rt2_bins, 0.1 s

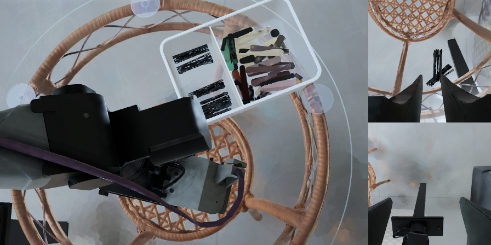R 275 -439 323, 50 0 -87, 2 -100 1, 87. L 83 94 53, -7 -17 -98, -97 22 3, 23. Camera 13 -29 700, 21 9 -97, 2 -100 -9

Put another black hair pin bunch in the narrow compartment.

0 128 128 128 128 128 128 0 128 128 128 127 128 128 185
